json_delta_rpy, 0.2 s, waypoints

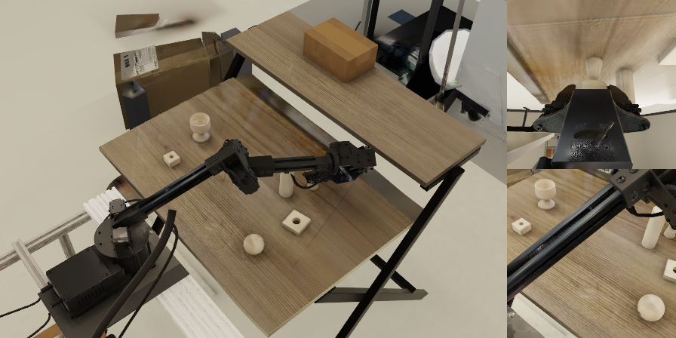R 422 -98 54, -13 69 -71, -98 -20 -2, 41. Camera -228 -669 993, 43 52 -74, 77 -64 0

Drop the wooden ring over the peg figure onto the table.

{"arm": {"position": {"x": -1.2, "y": 1.3, "z": -22.4}, "rotation": {"roll": 0.1, "pitch": 1.1, "yaw": 1.3}, "grip": 0.00}}
